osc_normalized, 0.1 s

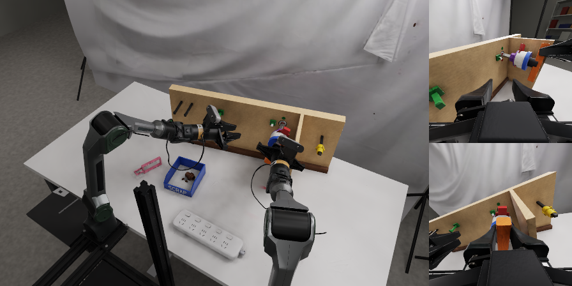R 469 -107 235, 92 33 -23, 24 -91 -35, 26. L 466 72 212, 75 -61 -27, -64 -77 -1, 41. Camera -314 -331 1018, 60 38 -70, 53 -85 0

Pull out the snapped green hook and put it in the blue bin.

[-0.010, 0.029, 0.005, -0.153, -0.037, -0.003, 1.00, 0.000, 0.000, 0.000, 0.000, 0.000, 0.000, 0.16]
